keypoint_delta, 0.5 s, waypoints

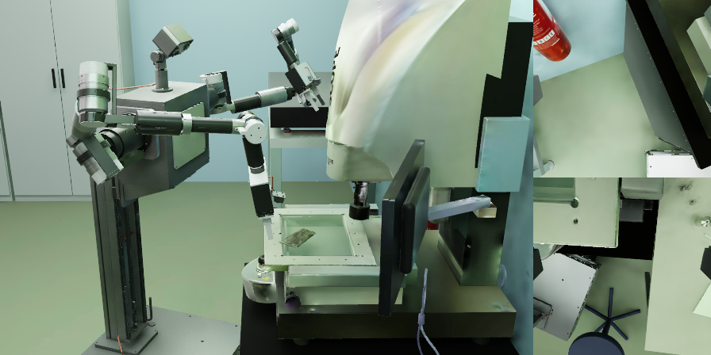R 6 662 1451, 17 98 13, 7 12 -99, 82. L 192 525 2215, 53 82 -21, -35 -1 -94, 82. Camera 857, 0 34 94, 100 0 0

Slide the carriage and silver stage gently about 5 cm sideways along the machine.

R566575460526510473516487471 L500500500
